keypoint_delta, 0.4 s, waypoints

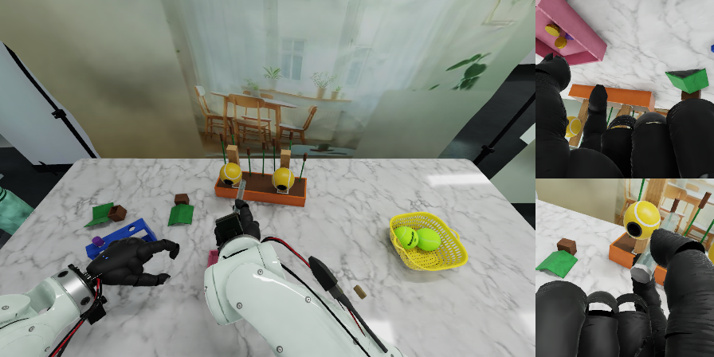R -66 424 309, 9 -10 99, 37 -92 -13, 11, tips 11 -130 195, 5 -153 185, -10 -130 105, 7 -131 92, 23 -123 99. L -224 505 192, 65 76 0, 0 0 100, 34, tips -29 123 207, -33 170 191, -21 130 100, -12 126 85, 11 123 92. Camera 611, 0 74 68, 100 0 0

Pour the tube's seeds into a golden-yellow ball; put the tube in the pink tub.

R461537504503492498495512501t500500500i500500500 L500500500499500505499500496t500500500i500500500l500500500
